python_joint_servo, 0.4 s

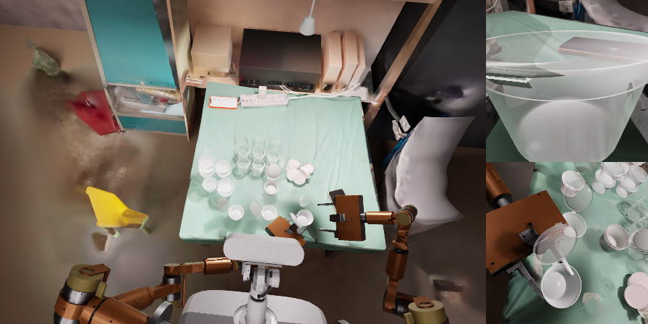R joints 154 -68 -69 -107 70 107 -77, 388 -243 269, 11 77 -63, 94 12 32, 83. L joints 16 106 -23 -45 -100 -35 72, 426 -204 63, 72 -67 -17, -68 -73 -2, 57. Camera 26 39 1441, 43 3 -90, 10 -100 2
right.servo_j([2.688, -1.193, -1.201, -1.864, 1.216, 1.872, -1.344])
right.gripper.move(0.083)
left.servo_j([0.275, 1.841, -0.396, -0.784, -1.742, -0.609, 1.255])
left.gripper.move(0.057)

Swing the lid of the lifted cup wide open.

right.servo_j([2.676, -1.164, -1.210, -1.864, 1.243, 1.850, -1.338])
right.gripper.move(0.084)
left.servo_j([0.247, 1.861, -0.313, -0.672, -1.674, -0.654, 1.068])
left.gripper.move(0.051)
